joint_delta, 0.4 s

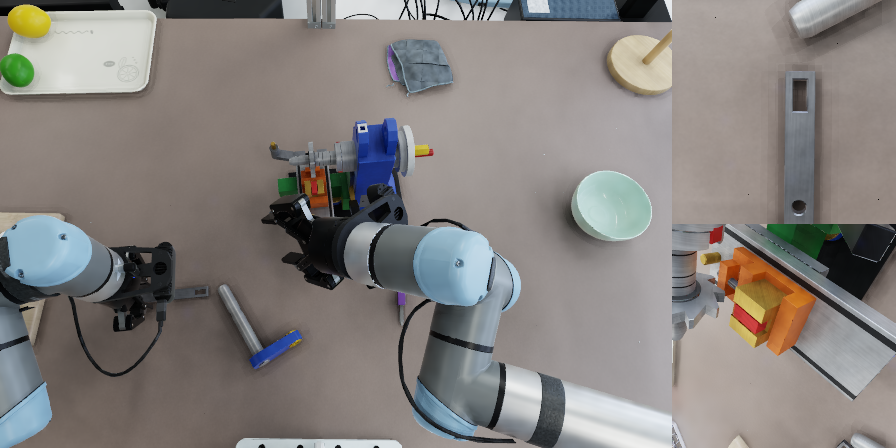R joints 22 -57 90 -35 93 134, 414 61 154, 30 66 -69, -67 -37 -65, 68. L joints -28 -102 -103 -107 -107 14, 352 308 12, 0 2 -100, -99 -10 0, 34. Camera 211 -16 774, 34 -2 -94, 0 -100 1

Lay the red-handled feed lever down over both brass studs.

R500500500500500500499 L499503495505500501466
